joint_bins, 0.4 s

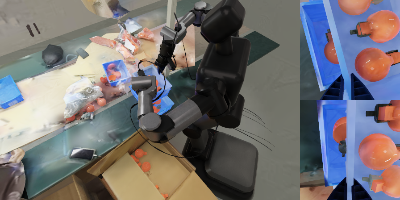R joints -80 -65 70 -119 99 -70 17, 355 -103 241, 11 21 -97, 52 82 24, 5. L joints -56 70 -51 -120 -99 -60 -106, 366 91 245, 19 -47 -86, -71 -67 21, 9. Camera 49 744 1148, 24 -54 -81, -91 -41 0

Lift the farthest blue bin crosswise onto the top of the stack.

126 129 134 130 129 132 128 0 130 127 127 130 127 129 130 0
